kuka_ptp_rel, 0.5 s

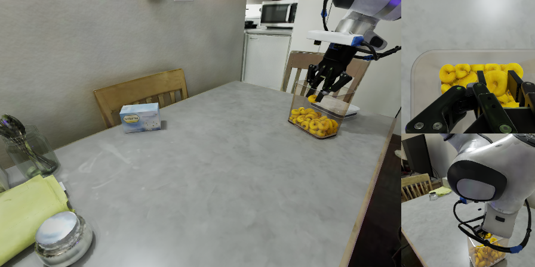R joints -24 25 -10 -114 34 131 54, 533 -269 118, 17 31 -93, 91 -40 3, 33. Camera 371 419 365, 60 -59 -53, -71 -70 -3

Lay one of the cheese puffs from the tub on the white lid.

PTP_REL {A1 0.11, A2 -5.54, A3 -3.20, A4 4.40, A5 -6.88, A6 -8.23, A7 4.86}
GRIP(32.9)
